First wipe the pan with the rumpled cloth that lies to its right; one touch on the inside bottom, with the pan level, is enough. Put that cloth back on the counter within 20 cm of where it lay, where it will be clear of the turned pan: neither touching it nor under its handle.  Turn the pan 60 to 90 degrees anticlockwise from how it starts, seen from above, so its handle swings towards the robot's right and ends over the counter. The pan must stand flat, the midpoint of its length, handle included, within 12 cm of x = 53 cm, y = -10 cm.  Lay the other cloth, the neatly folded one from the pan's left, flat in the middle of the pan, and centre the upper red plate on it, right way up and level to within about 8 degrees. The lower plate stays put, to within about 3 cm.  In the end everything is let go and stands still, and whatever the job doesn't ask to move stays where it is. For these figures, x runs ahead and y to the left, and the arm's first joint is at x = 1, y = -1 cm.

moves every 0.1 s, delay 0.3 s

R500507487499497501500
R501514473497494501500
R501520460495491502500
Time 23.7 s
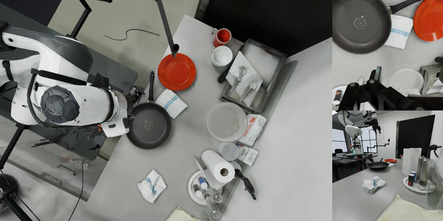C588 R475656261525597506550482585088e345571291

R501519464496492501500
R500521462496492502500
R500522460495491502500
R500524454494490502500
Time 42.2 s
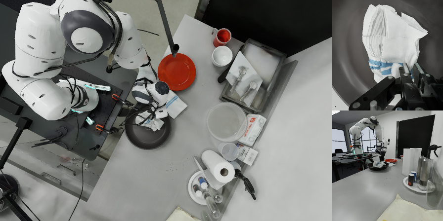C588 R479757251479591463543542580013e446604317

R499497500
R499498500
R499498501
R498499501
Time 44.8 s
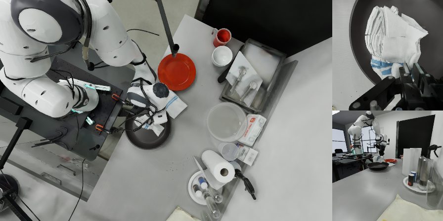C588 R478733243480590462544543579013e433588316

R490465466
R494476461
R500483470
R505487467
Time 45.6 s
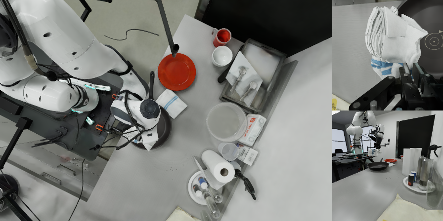C588 R468711225477591467544540580013e420572306

R515492458497498497490
R515491451497498497490
R515491460497498498490
R515491458497498498490
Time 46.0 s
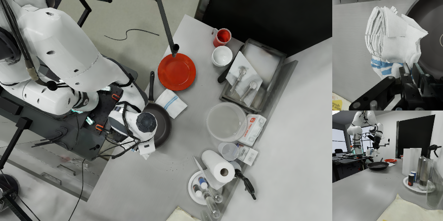C588 R465711214477591467545540580013e424572300

R515491456497498498490
R514492450497498498490
R514492459497498498490
R513491456497498498490
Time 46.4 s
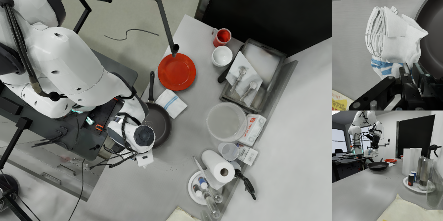C588 R463711204477591467545540580013e428573294

R514492454497497499490
R513492449497497499490
R513492458497498499490
R511492455496498499490
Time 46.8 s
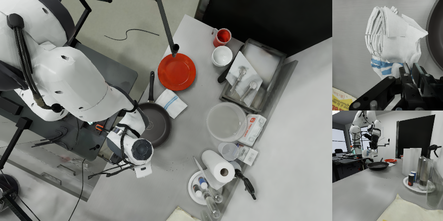C588 R462711193478592467545540580012e432574287

R511493454496498500490
R510493448496497500490
R510494456496497501490
R509494453496498501490
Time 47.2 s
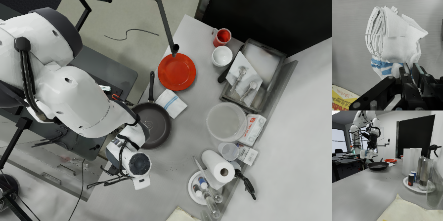C588 R461711180479592467546539580012e434575278

R508495451496498502490
R508496446496497502490
R508497455496497502490
R507498454496498503490
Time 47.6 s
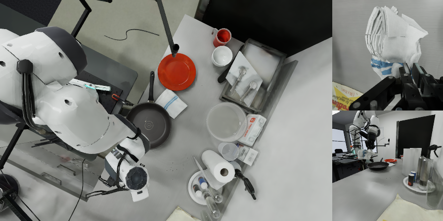C588 R460710170480592467546538580012e435576271

R507499452496498503490
R506500448496498503490
R507501457497498503490
R506502455497498503490
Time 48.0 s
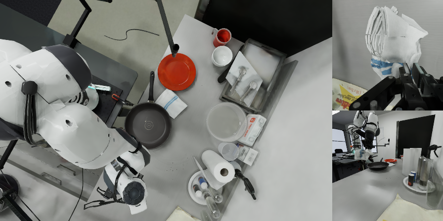C588 R458709158481592467546539580012e437577263

R506502454498498503490
R506503449498498503490
R507503459499499503490
R507505458499499503490
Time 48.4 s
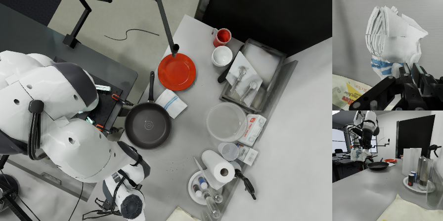C588 R457708146481592465546540579012e438580256

R508506457499499503490
R508507453499499503490
R508508462500499503490
R508509460
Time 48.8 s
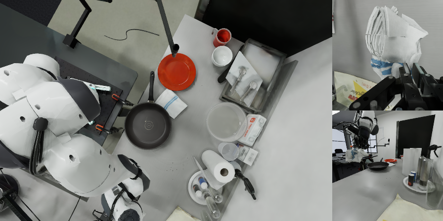C588 R454707133481591464546541579012e438584247

R509509458
R509509453
R509510462
R509512461
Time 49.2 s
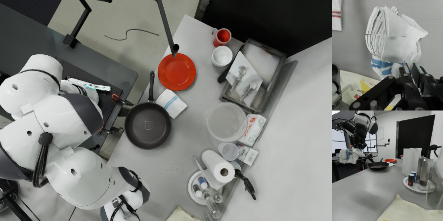C588 R452707123480591463545542579012e438587241

R510513459
R511513457
R512514463
R512515467
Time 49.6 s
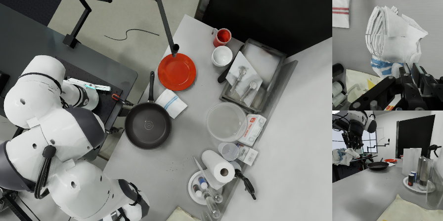C588 R450706109480591463545542578012e437593233

R514516472
R515516475
R515516479
R515516482
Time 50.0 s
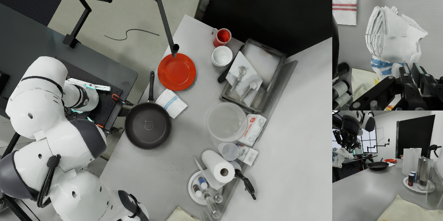C588 R448705100480590463545543578012e436597227

R515516486
R516516489
R516516491
R516516491
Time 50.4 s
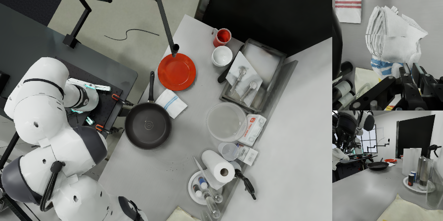C588 R447705093479590462545543578012e435601223

R516517492
R516517494
R516517497
R517517500
